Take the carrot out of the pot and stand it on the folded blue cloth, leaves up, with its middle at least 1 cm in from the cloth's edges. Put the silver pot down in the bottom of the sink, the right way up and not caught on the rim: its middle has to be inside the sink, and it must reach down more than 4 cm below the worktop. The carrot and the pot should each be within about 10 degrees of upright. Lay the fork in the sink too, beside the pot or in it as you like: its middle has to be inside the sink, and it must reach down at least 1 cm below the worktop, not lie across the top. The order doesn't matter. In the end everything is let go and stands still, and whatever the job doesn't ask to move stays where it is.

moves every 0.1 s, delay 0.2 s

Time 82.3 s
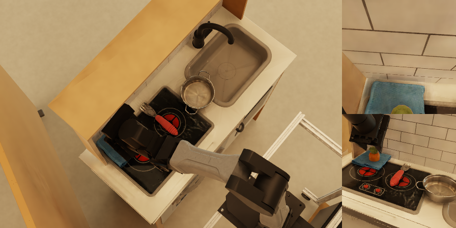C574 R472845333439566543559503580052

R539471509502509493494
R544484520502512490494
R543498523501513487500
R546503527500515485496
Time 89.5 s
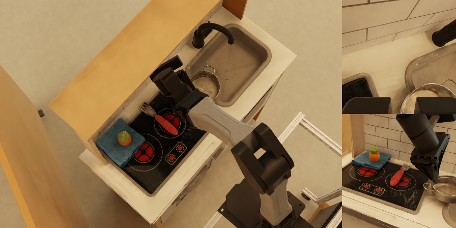C574 R518851368498579561587470540003

R493480503503498503498
R493481503503499503498
R496487503502499502498
R498495501
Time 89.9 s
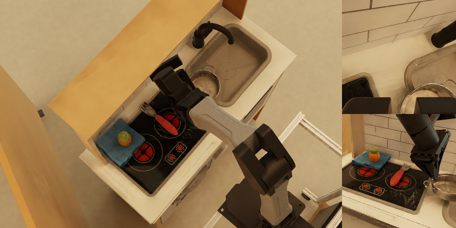C574 R517848368497578562586471541003

R500503498
R501505497
R501505498
R501504499
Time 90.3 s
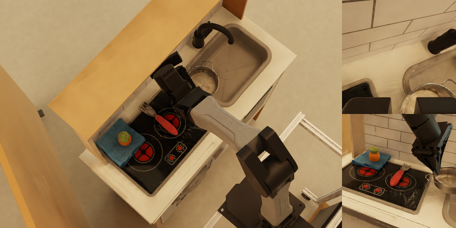C574 R516845369495577563587472541003

R500504499
R500504499
R500504499
R500504499
R500504499
R500503499
R501503499
R501503500
R510503506500496500498
R518503513500492500498
R527502521500487501498
R534497530501484502498
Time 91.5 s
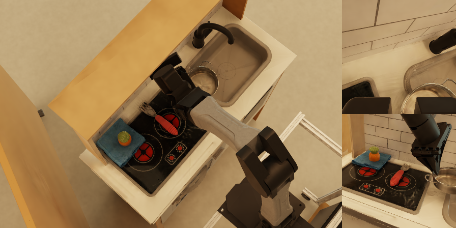C574 R516845369495578563586472542003

R526489529503484503498
R521488530504482504498
R518490530505480505498
R516494528505481505498
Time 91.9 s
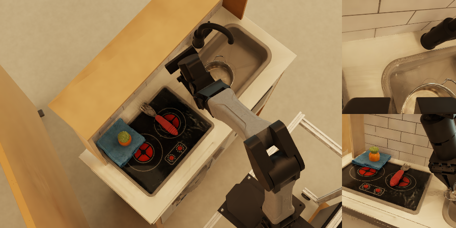C574 R530850375489581557580473553003

R520503529505483504498
R520512529504484503498
R513514523503487502498
R511523520502488501498
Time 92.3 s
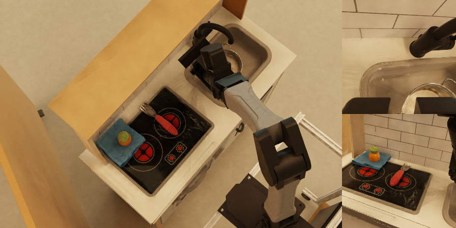C574 R536849382479580556573475563003

R510522519502489501498
R506515518504491502498
R507514518504494502498
R507511518505496502498
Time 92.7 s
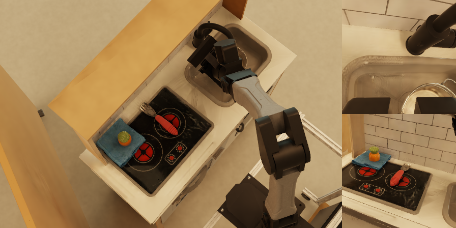C574 R542857387472581552566476572003

R507511517504496502498
R507511514504497501498
R506508512503498501498
R504505512504499501498
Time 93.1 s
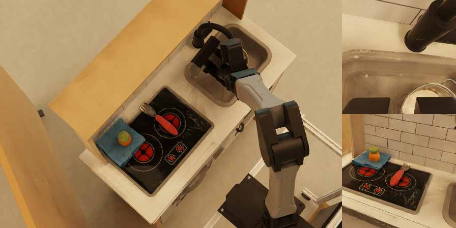C574 R544863390469580551563476574003

R503505511504499502498
R503503510504500502498
R504504509503500501498
R505506508
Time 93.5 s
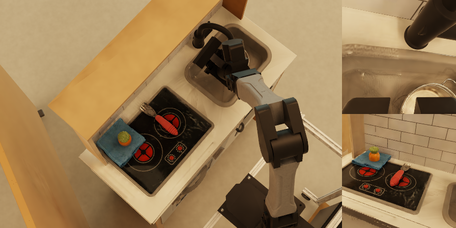C574 R545865391468580551561476575003

R505507507
R505506507
R505502507
R504500507503500501520
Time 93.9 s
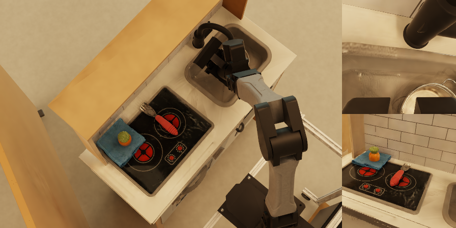C574 R545867392468580552561476575003

R503499507503500502520
R503499506503500502517
R503500504
R503502502
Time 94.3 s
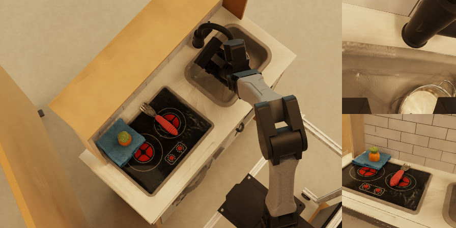C574 R546867393468579552561475575024

R502503499
R500504497
R500504497
R500503498
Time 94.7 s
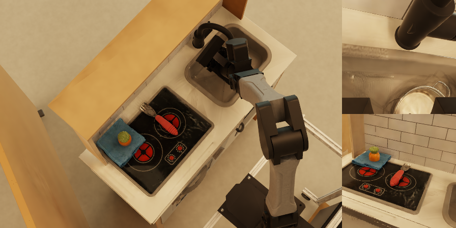C574 R546866394467577554562474574023

hold
hold
hold
hold
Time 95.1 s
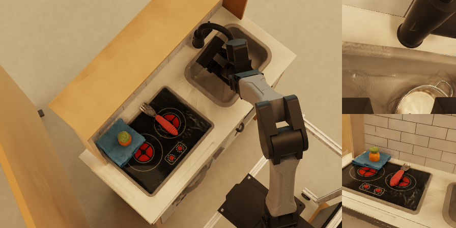C574 R546867393467578554562475575023

R502490495
R503479490
R501465480498501500500
R497448474
R484439466497502502506
R473441457494503504506
R466459452490503503508
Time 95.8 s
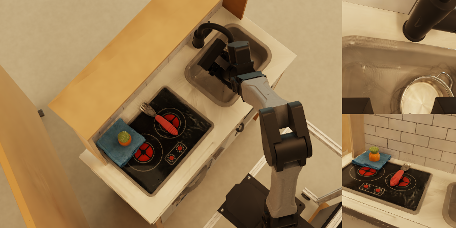C574 R547864389468580551562477575023

R468476450488504502500
R473485454488505501500
R485487467491506501500
R484486469493506501500
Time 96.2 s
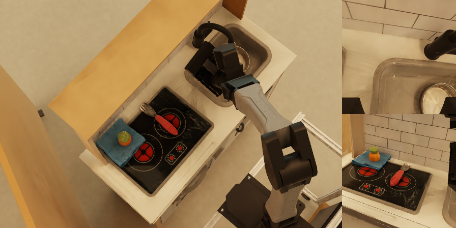C574 R535849376463580547561484577032

R479485470495506501500
R473484467495506501500
R477485472496504502500
R478486473496505502507
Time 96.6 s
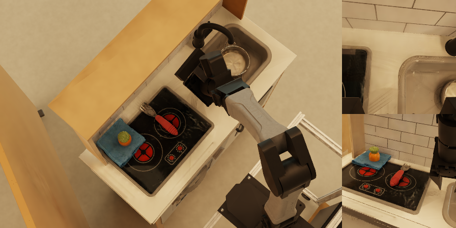C574 R528848368464584541564490576032

R477486473496505502507
R473486470496506502500
R477485475498504502500
R478484478498505502500
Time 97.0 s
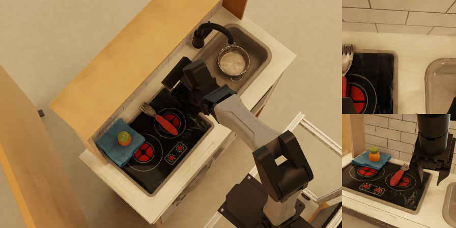C574 R519848359463586537565495576040

R481482482499505502500
R482482484499505502500
R480481485500504503500
R485480492501504503500
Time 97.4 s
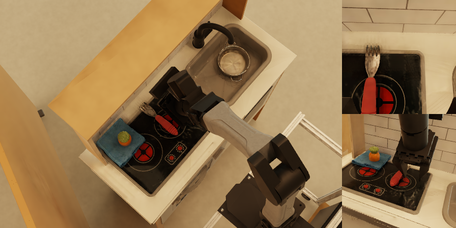C574 R512848351463587532565500576040

R488481495501504503505
R490481497502504502505
R489481497502503502500
R488482495502502502500
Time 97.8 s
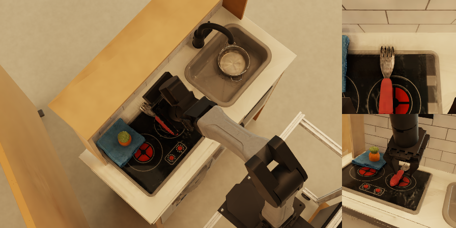C574 R508848347463588531566502575043

R489483496501502502500
R490484496501503502500
R490484497501503502500
R491485497502502501500
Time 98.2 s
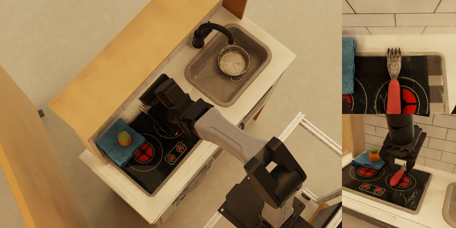C574 R505847345462588530567503575045

R493486499
R495486501
R497487502
R497487502
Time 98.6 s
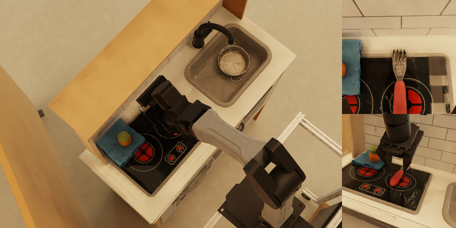C574 R503847344462587530567504574045

R497487502
R497487502
R497488502
R498491501
R500494500
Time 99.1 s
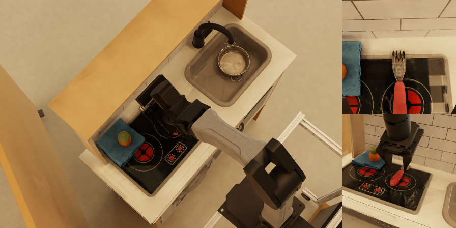C574 R503845344462587531568503574045

R500495499
R500495500
R499496500
R499497501
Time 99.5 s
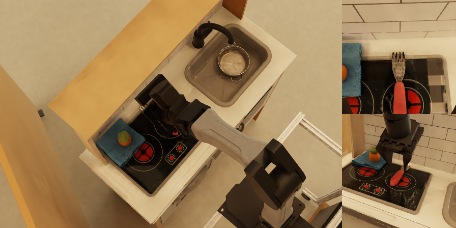C574 R503844344463587532568502573045

hold
hold
hold
R497508503
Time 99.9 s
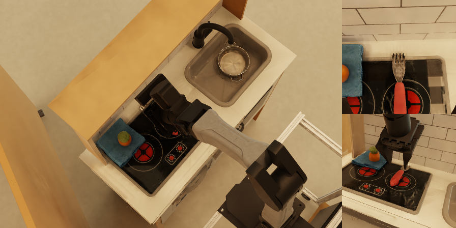C574 R503843344462587532568502573045

R494515505499499501500
R491521507500498501500
R489527509
R491530509499498499500
R492530507499497499500
R493525506499497500500
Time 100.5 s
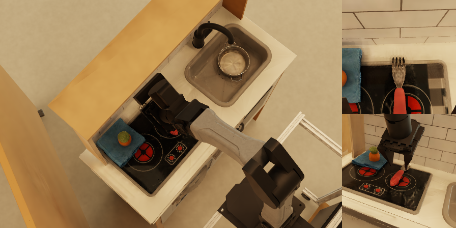C574 R501846346461586533568502573045

R492521506500497500500
R494517505
R496515503
R497512502
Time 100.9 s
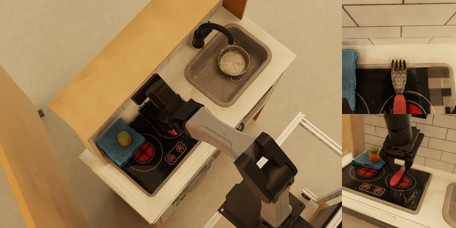C574 R500851347462586532567502574045

R497511502
R497511502
R498511501
R498510501499498500463
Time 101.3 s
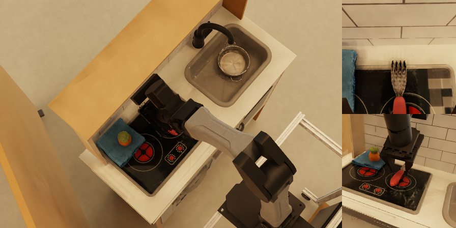C574 R499851348462586533567502574045

R499506500499499500463
R500503500499499501478
R501502500500500500492
R501502500500500500492
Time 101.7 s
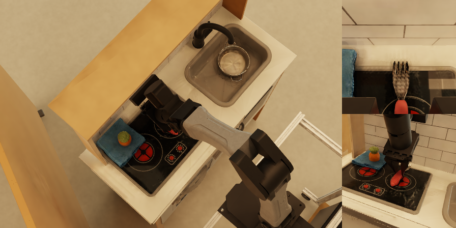C574 R498853348461587531566502575017

R501502499500500500492
R503492500
R505482500
R510475503
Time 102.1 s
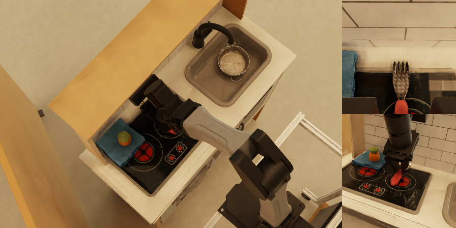C574 R498853348460586531565503576016

R515467508
R513470508
R510474505
R505481499
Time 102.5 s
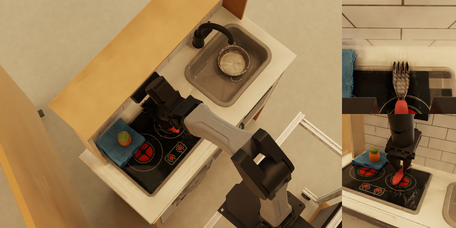C574 R500851349461587530565503576016

R503485497
R502485497
R501485498
R500485500
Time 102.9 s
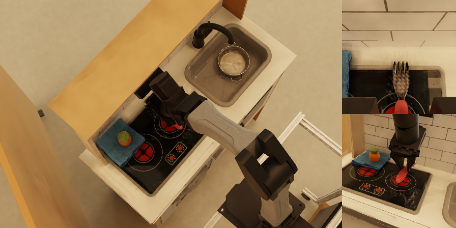C574 R502849350461587530566503575016

R499488501
R499494501
hold
R501503499
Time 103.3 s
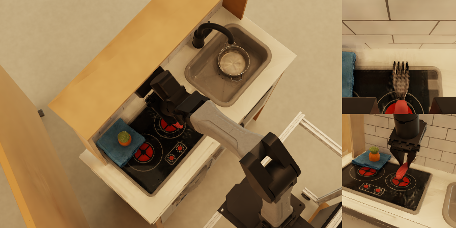C574 R502845350460586531565503576016

R501503499
R501503500
R500503500
R500503500
R500503500
R501503500
R500502500
R500502500
R510503507500498499490
R519503514500496498490
R530503522500493498490
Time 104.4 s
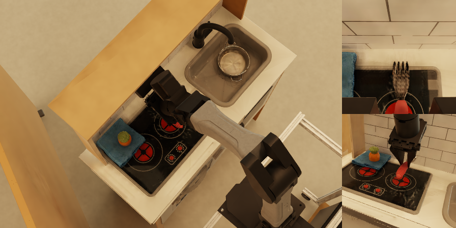C574 R502844350460586531565503576016

R537504526501491497490
R533504522501490497490
R531504521501488497490
R530504521500487498490
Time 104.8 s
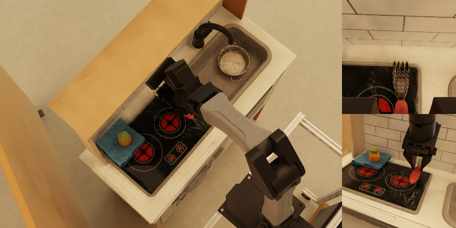C574 R511845358460586531563501578016

R531504523500486498490
R525504519500489498490
R525506519500488498490
R526508519500488498490
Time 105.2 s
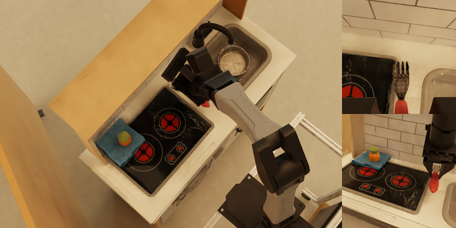C574 R522844365458586529556499583016

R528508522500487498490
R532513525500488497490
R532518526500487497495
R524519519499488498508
